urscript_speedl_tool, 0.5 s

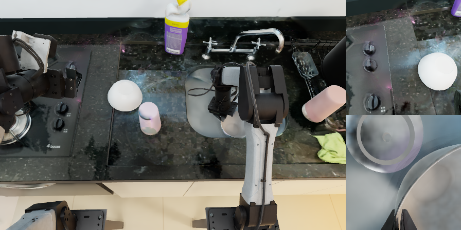R 252 808 401, 22 96 -18, 85 -28 -44, 6. L -267 464 346, 9 65 75, 99 1 -13, 98. Camera 870, 5 89 45, 100 -5 0

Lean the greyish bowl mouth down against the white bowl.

speedl(in_tool([0.000, 0.000, 0.000, 0.00, 0.01, 0.01]), a=5) # right
rq_move(255) # right
speedl(in_tool([0.000, 0.000, 0.000, 0.00, 0.00, 0.00]), a=5) # left
rq_move(0) # left
